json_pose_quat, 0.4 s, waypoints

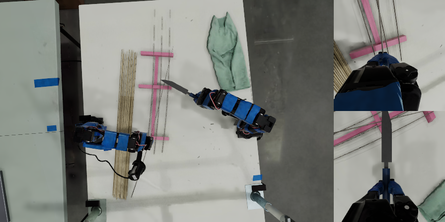R 122 -111 102, 14 26 -95, 87 -50 -1, 15. L -50 75 82, -5 -28 -96, -30 -91 28, 2. Camera 27 24 809, 6 -1 -100, -2 -100 1
{"right": {"position": [0.122, -0.111, 0.102], "rotation": [0.078, -0.856, -0.495, -0.128], "gripper": 0.015}, "left": {"position": [-0.050, 0.075, 0.082], "rotation": [0.145, 0.977, -0.154, -0.002], "gripper": 0.002}}

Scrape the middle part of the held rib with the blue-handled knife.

{"right": {"position": [0.150, -0.134, 0.109], "rotation": [0.059, -0.838, -0.523, -0.146], "gripper": 0.000}, "left": {"position": [-0.022, 0.106, 0.077], "rotation": [0.077, 0.995, -0.069, 0.000], "gripper": 0.000}}
